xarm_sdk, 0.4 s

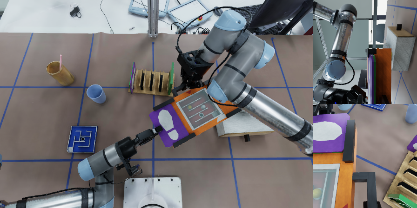R 505 -142 198, -23 31 -92, 89 45 -7, 16. L 311 -29 206, 46 -88 6, 2 -5 -100, 35. Camera 191 -3 820, 35 -2 -94, -2 -100 2
right.set_servo_cartesian([505.3, -142.3, 198.3, -175.7, -22.5, 115.3])
right.set_gripper_position(156)
left.set_servo_cartesian([310.5, -29.2, 206.4, -86.8, -0.4, -152.4])
left.set_gripper_position(344)

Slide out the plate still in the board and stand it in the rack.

right.set_servo_cartesian([505.4, -142.4, 198.4, -175.7, -22.5, 115.2])
right.set_gripper_position(0)
left.set_servo_cartesian([313.0, -33.4, 206.7, -86.8, -0.4, -152.4])
left.set_gripper_position(0)
